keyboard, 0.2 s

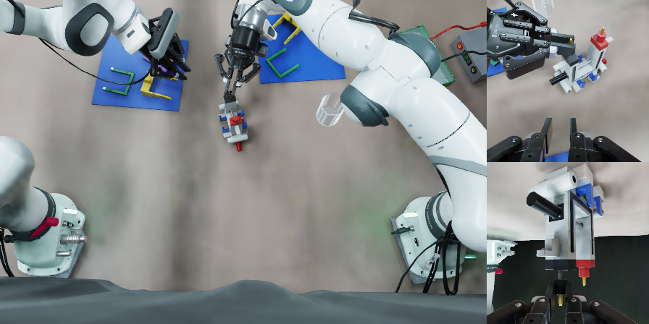R -27 993 508, -27 25 -93, 96 -1 -28, 15. L -155 979 552, 53 83 -19, -32 -2 -95, 24. Camera 1146, 1 96 29, 100 -1 0

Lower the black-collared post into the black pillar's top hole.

R> x15
